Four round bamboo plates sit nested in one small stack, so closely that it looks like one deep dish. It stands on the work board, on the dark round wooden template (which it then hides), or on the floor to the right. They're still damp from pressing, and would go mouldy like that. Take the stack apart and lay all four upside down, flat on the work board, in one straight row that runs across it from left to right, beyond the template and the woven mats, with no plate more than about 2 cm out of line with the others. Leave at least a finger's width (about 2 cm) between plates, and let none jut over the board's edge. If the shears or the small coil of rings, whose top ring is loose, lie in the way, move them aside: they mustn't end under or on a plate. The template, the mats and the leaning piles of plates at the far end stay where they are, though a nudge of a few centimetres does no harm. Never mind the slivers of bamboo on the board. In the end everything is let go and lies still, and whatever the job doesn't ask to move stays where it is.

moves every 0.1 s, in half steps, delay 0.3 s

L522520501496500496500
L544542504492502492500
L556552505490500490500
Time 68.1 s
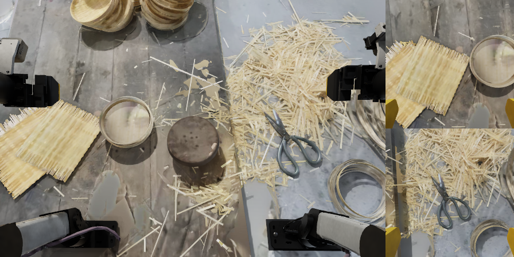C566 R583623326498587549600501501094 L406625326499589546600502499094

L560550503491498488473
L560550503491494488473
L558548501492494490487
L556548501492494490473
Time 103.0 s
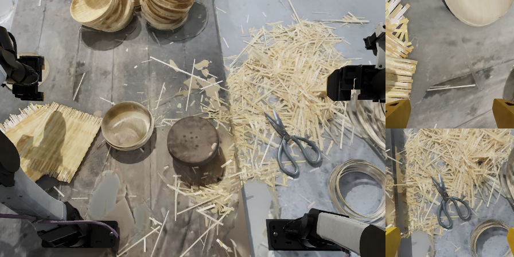C566 R583623326498587549600501501094 L382670362489590541510460591066

L578478450498540504492
L570480455498536504500
L572480455500538504492
L574482450498540504492
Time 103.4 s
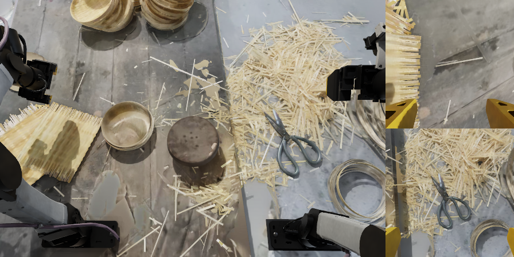C566 R583623326498587549600501501094 L392667356493591540526463589056

L566488453498534502500
L568486455500536502492
L572488447498540504492
L562490453498534502500
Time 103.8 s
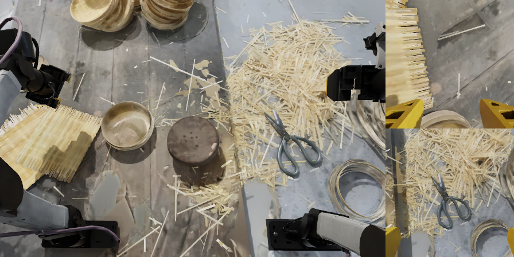C566 R583623326498587549600501501094 L404664351498592540546466582047

L562488453500538502492
L566492449498542504492
L556496455498534502500
L556494455500538502493
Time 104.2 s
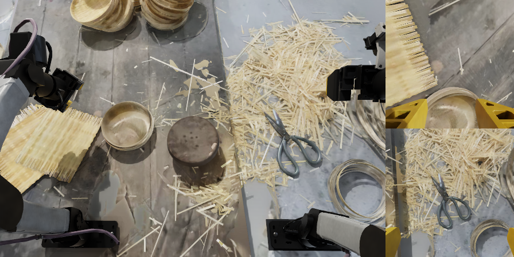C566 R583623326498587549600501501094 L413662345503593538562469572035

L560498449498542504493
L569500441498550506500
L567498443498552506500
L544502456498536502500
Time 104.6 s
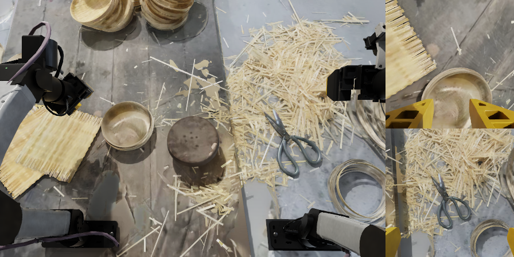C566 R583623326498587549600501501094 L421661340506593535574472561027

L538506460498536502500
L536508460498536504500
L534508460498534502500
L528508465498532502500
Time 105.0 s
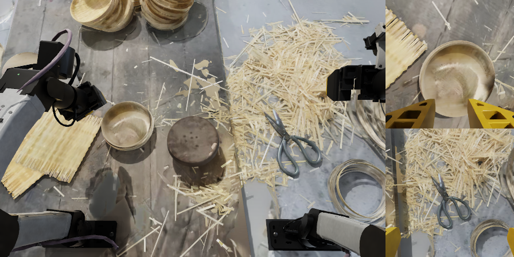C566 R583623326498587549600501501094 L430660334510594532588477540027

L524510465498530504500
L524512467498530504500
L521510469498526502500
L515512471498526504500
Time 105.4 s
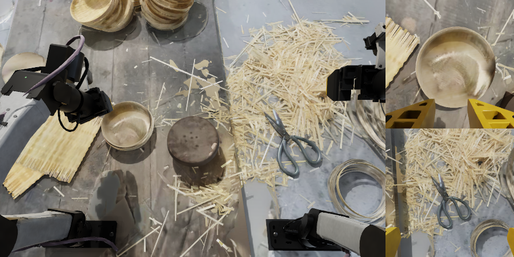C566 R583623326498587549600501501094 L435661332512595529595480525027

L513514471498528504500
L511518471496530506500
L509516474496526504500
L507514478496518502500
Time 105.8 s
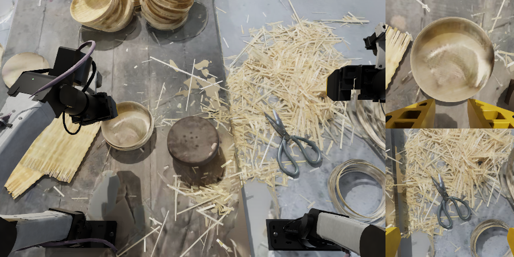C566 R583623326498587549600501501094 L437662330513595528598483514027

L503514480496510500500
L503514482496506498500
L501514482
L501512482
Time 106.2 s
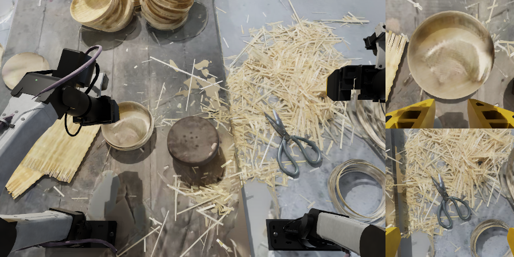C566 R583623326498587549600501501094 L438662329513596526599486504027

L503512482
L503506486
L504500492
L504496496
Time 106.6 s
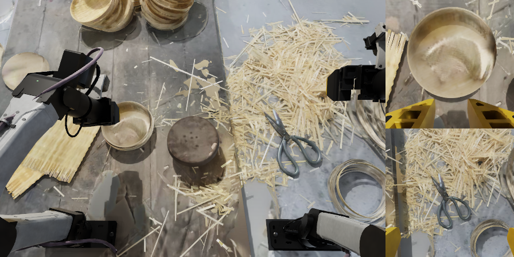C566 R583623326498587549600501501094 L438664328513596524599486503027

L502496498
hold
hold
hold
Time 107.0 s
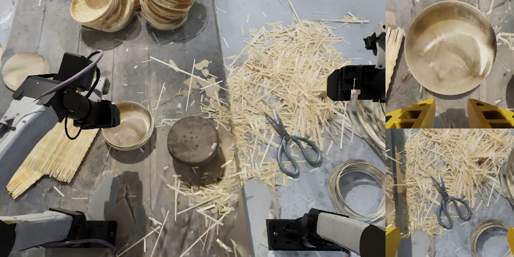C566 R583623326498587549600501501094 L438664327514596524599485503027

hold
L480512509496500498500
L463526516492500496500
L451540520488502493500
L449552522484504493500
L453556524481506489500
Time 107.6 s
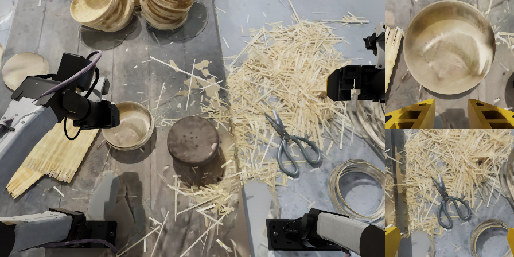C566 R583623326498587549600501501094 L436664327515596524599483503027

L455554526483508487500
L457552530483508485500
L462548534483508483500
L477528531491508488500
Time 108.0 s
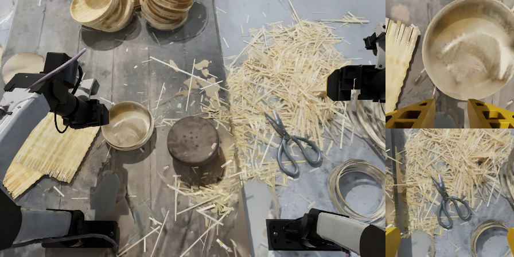C566 R583623326498587549600501501094 L426674329520597511597479507027

L487526529493506488500
L493526526495506488500
L491534526493502488500
L493522522496502492500
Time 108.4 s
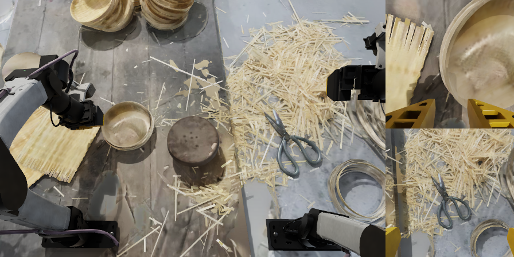C566 R583623326498587549600501501094 L423681331527596503596473506027

L497516522
L499514524
L499518524
L501524516
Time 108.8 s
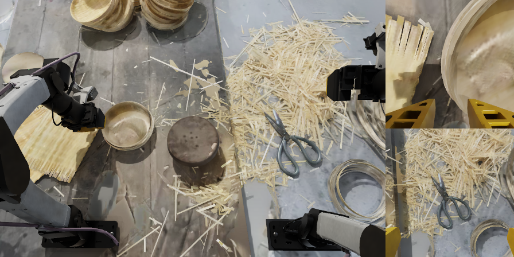C566 R583623326498587549600501501094 L423685331530595498595470506027

L502522510
L504524506
L504530502
L504534502494498498500
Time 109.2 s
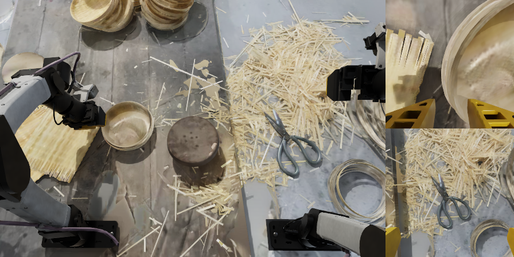C566 R583623326498587549600501501094 L423686334530595502595470505027

L504530500494498498500
L504522500494498498500
L504518500494498498500
L504516500494498498500
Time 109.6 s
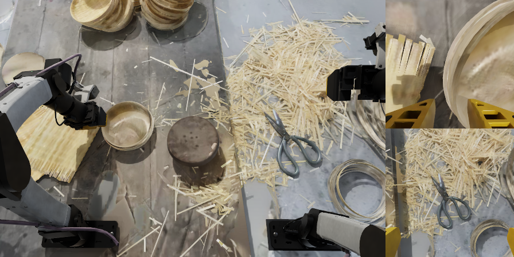C566 R583623326498587549600501501094 L423688334530595502595470505027

L504516500494498498500
L504516502494498498500
L502512502
L502506504
L500500506
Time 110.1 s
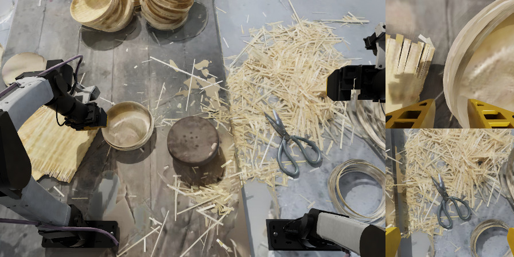C566 R583623326498587549600501501094 L423689333530595500595470505027

L500498504
L500498504
L500498504
L498498504
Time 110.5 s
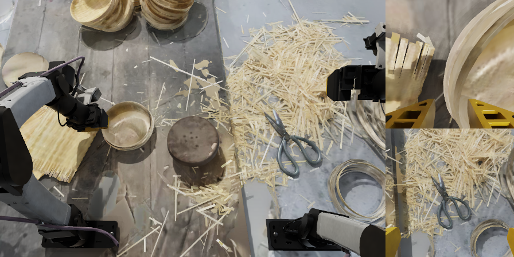C566 R583623326498587549600501501094 L423690333530595499595470506027

L498498504
L500498504
L500498504
L500498504
L500498504
L498498504502500500473
L500498504502500500473
L500498502502500500493
L498498502502500500495
L500498500500500500495
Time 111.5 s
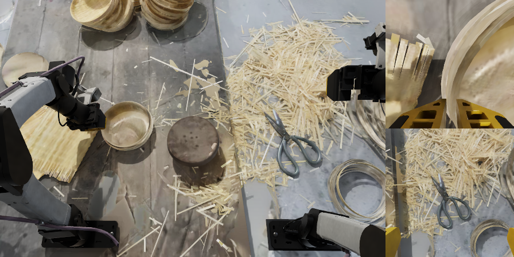C566 R583623326498587549600501501094 L423690334531595500595469506006

L500498500500500500495
L500484500
L498470500
L498444502
L500424500
L498438504
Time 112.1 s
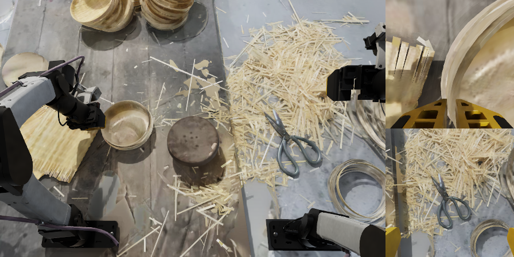C566 R583623326498587549600501501094 L423688334531595499595469506005

L498456506510500502495
L500474498506500502495
L500482494
L500482494
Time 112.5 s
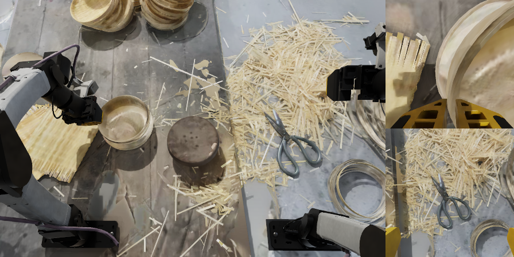C566 R583623326498587549600501501094 L423682335531595499595469506005

L500482494
L500484496
L500492498
hold
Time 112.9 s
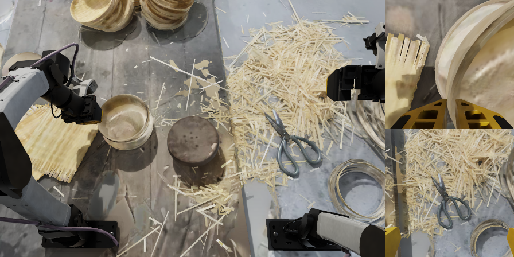C566 R583623326498587549600501501094 L423681335531595500595469506005

hold
hold
L498518498500500498496
L498532498
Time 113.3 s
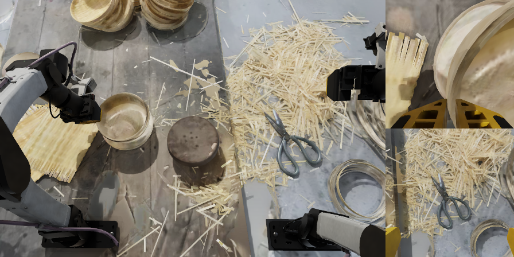C566 R583623326498587549600501501094 L423680335530595502595470506005

L498542494
L499544488494500496496
L501544486492500496496
L501546486492500496496
L501550486492500496496
L501550484490500496496
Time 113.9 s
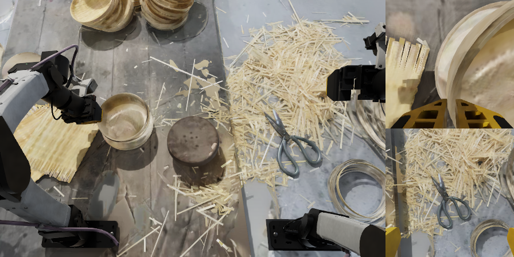C566 R583623326498587549600501501094 L423682336530595504595470505005

L503550484490500494496
L503550484490500494496
L503544482490500494496
L503538482490500494496
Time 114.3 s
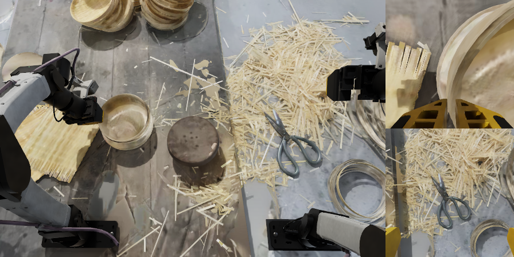C566 R583623326498587549600501501094 L423685336530595505595470505005

L503534484490500496496
L503534486490500496496
L503534486490500496514
L503526486492500496512
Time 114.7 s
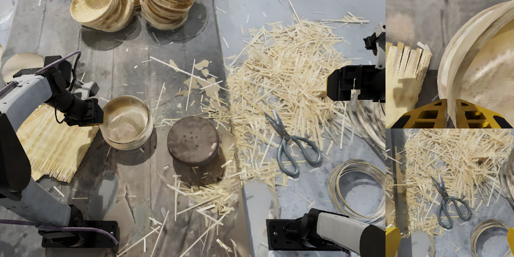C566 R583623326498587549600501501094 L423686336530595504595470505005

L502514492496500496508
L500506498
L498504500
L496502498
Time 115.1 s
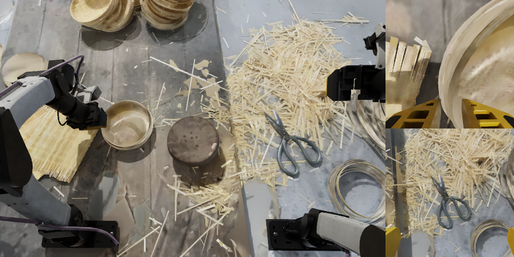C566 R583623326498587549600501501094 L424690334532595501595468506017

L496502498
hold
L498498500500500504500
L498496500
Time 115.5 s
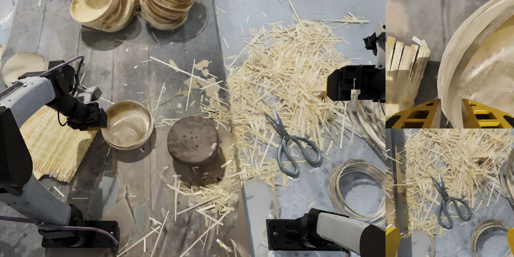C566 R583623326498587549600501501094 L424690334532595500594468506017

L498494500
L498496500
L498496500
L498496500
L498496500
L498496500
L498494502
L498494502
L500494502
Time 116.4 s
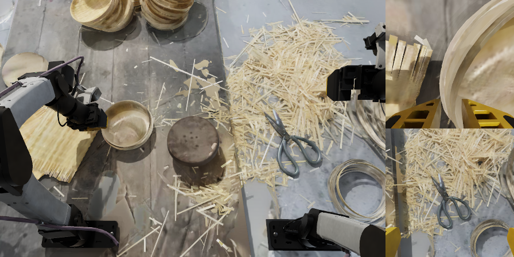C566 R583623326498587549600501501094 L423690334532595500595468506017

L500494504
L500494504
L500494504
L500494504
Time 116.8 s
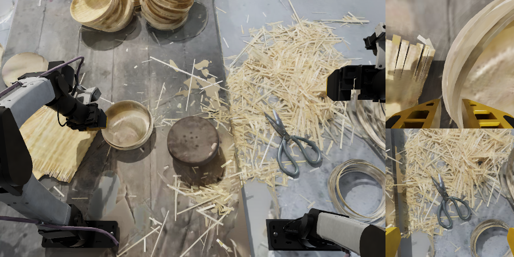C566 R583623326498587549600501501094 L423690334531595500595469507017

L500494504
L500494504
L500492504
L500490504
L500490506
L500492504
L500494504
L500494504
L500494504
L500496504
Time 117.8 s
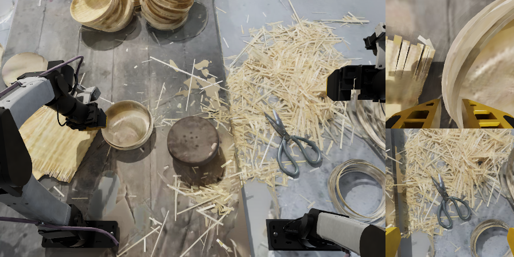C566 R583623326498587549600501501094 L423690334531595501595469506017

hold
hold
hold
hold
L500502500
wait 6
L500504498
L500506498
L500506498
L502506496
L502506496
L500506496
L500506496
L500506496
L502506496
L502506496
L500506496
L500506496
L500506496
L502506496
L502504496
L500504498
hold
L500502498498500500483
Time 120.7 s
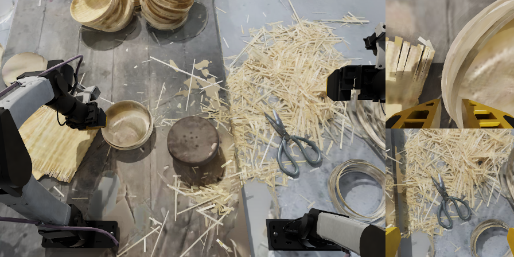C566 R583623326498587549600501501094 L423689334531595501595469506017

L502502498498500500483
hold
hold
hold
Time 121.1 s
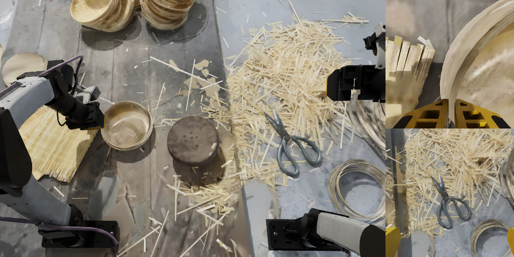C566 R583623326498587549600501501094 L423689334531595501595469507002

hold
L498488498
L498474498
L498448504
L497420514506500502499
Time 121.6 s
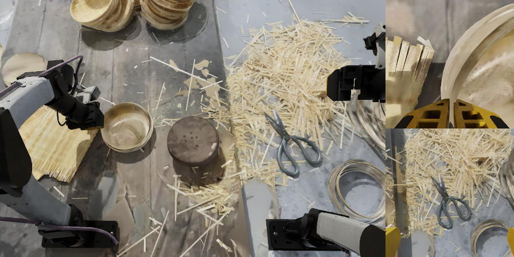C566 R583623326498587549600501501094 L423689334531595501595469507002

L495428528512500503499
L495446528516500503499
L497462522514500503499
L497466518512502501499
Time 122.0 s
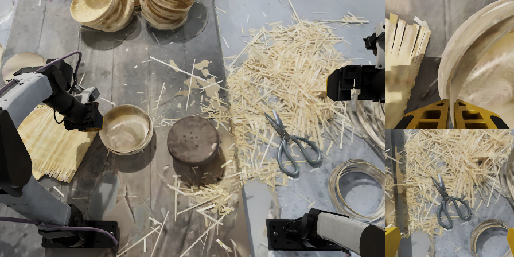C566 R583623326498587549600501501094 L423684332531595495595469508002

L499466518512502501499
L499466518512500501499
L499472516512500501499
L498482510508500502499
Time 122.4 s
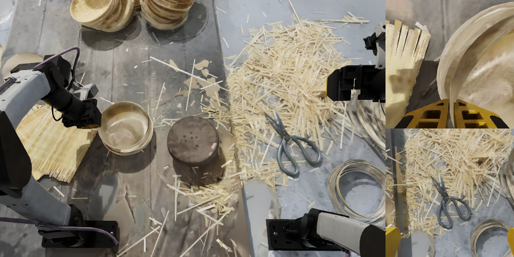C566 R583623326498587549600501501094 L423683332531595496595469508002

L500492504
hold
hold
hold
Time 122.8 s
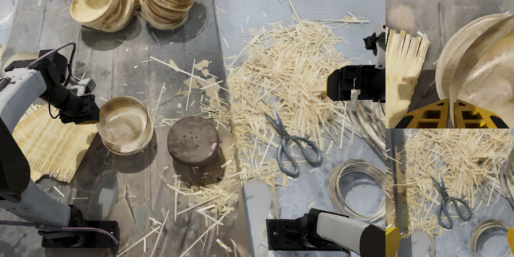C566 R583623326498587549600501501094 L423680334530595501595470507002

L473472523512504509499
L446446549525508521499
L425430568535514528499
L413430568538516534499
L415446558534514534499
L420460552530514533499
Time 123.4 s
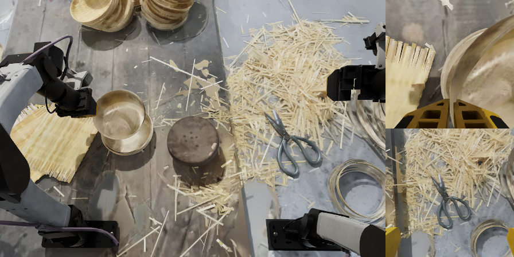C566 R583623326498587549600501501094 L418672342524597511597476501002

L434472545525512527499
L434476549527512531499
L435480557532514533499
L437488561534516538499
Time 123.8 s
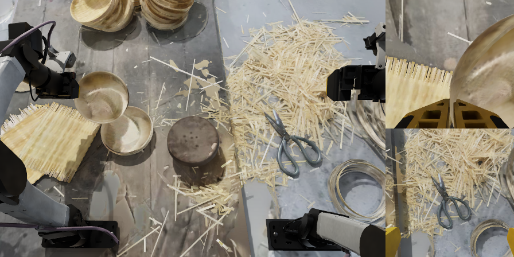C566 R583623326498587549600501501094 L407664351510596527599492493002

L440504553530516539499
L452520540524514541499
L457536532518514541499
L461532530516514541499
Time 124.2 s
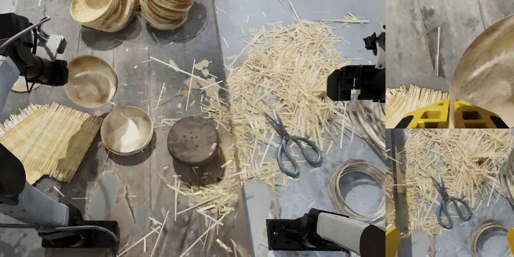C566 R583623326498587549600501501094 L398658366495585552598515486001

L465524530516514543499
L465520530516514545499
L469520527514514545499
L469522525512514547499
